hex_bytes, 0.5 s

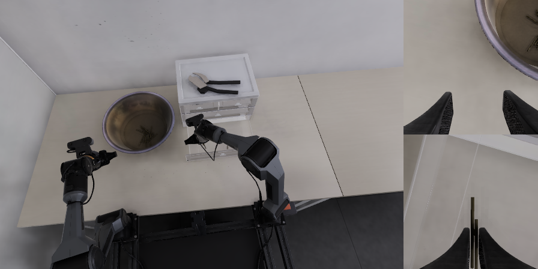R -20 927 456, -8 95 30, 93 -4 37, 7. L -414 789 307, -19 86 48, 94 2 35, 45. Camera 988, -2 89 46, 100 2 0

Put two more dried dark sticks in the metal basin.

B6F4965809279DB775FFF800800800800800800889
